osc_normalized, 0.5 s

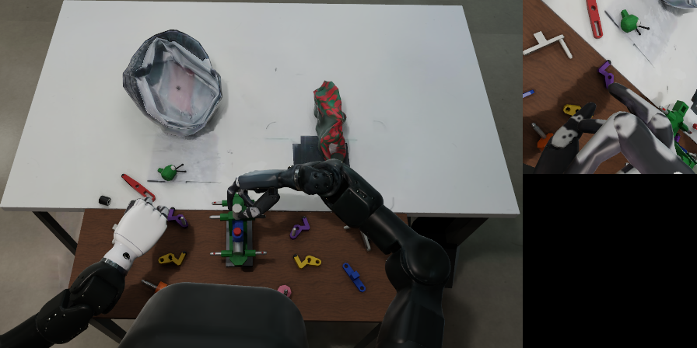R 440 30 189, -72 64 -27, 65 76 5, 18, tips -74 92 151, -80 133 160, -83 101 130, -110 121 131, -96 103 84. L 437 212 159, 44 -14 -89, 60 -69 40, 34, tips 65 95 155, 70 149 160, 74 111 130, 101 133 132, 88 112 84. Camera 28 -40 1102, 49 2 -87, 5 -100 1

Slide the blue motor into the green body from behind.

[0.004, -0.018, -0.050, 0.002, -0.001, 0.027, 1.00, 0.000, 0.000, 0.000, 0.000, 0.000, 0.000, 0.000, 0.000, 0.000, 0.000, 0.000, 0.000, 0.000, 0.000, 0.000, 0.000, 0.000, 0.000, 0.000, 0.000, 0.000, 0.07, 0.000, 0.000, 0.000, 0.000, 0.000, 0.000, 0.000, 0.000, 0.000, 0.000, 0.000, 0.000, 0.000, 0.000, 0.000]
